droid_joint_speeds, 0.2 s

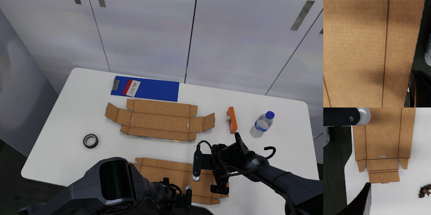R joints 31 103 -50 -8 33 -56, 272 -152 178, 11 1 -99, 99 7 11, 100. L joints -65 138 -64 33 21 -10, 177 5 21, 14 4 -99, -99 -9 -14, 0. Camera 17 -16 958, 51 10 -85, 19 -98 0

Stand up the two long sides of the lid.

[0.00, 0.00, 0.00, 0.00, 0.00, 0.00, 0.00, 0.24, 0.04, -0.18, -0.16, 0.07, 0.40, 1.00]
